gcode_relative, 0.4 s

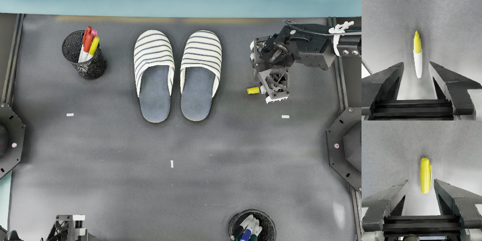R 161 -212 35, 0 1 -100, -98 -22 0, 32. L -238 170 36, 1 -44 -90, 100 2 0, 31. Camera -159 -21 784, 28 1 -96, 2 -100 -1

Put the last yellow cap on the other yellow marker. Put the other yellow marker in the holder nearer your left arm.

T1 G91 G1 X0.2 Y0.0 Z-9.1 A0.0 B0.0 C0.0 S32.0
T2 G91 G1 X-0.6 Y-5.5 Z-8.8 A0.0 B0.0 C0.0 S31.9
